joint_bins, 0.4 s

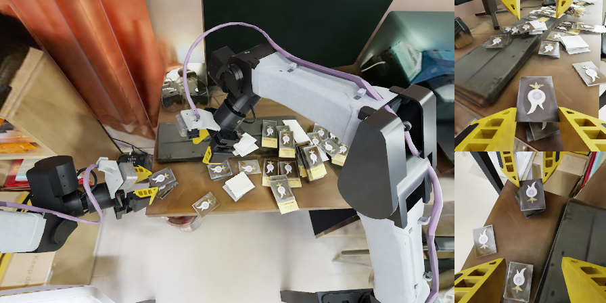R joints 33 133 117 -68 -38 -78, 344 30 96, -26 56 -78, 92 39 -3, 56. L joints -3 98 18 43 54 32, 285 160 43, 42 -84 -35, -89 -45 -1, 41. Camera 68 3 545, 51 -6 -86, -5 -100 4

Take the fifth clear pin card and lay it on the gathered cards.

127 130 130 128 128 129 153 127 133 127 136 127 127 152
